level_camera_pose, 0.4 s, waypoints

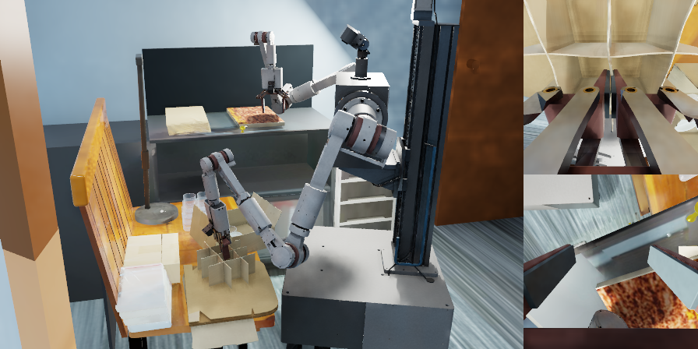R 51 514 2186, 5 100 -2, -98 5 17, 78. L -116 806 1465, 15 98 9, -49 -1 87, 1. Camera 897, 0 34 94, 100 0 0
R513628797505600498402505517078 L471701616515598509451499587001

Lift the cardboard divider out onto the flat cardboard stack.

L471704616515599509451500587024
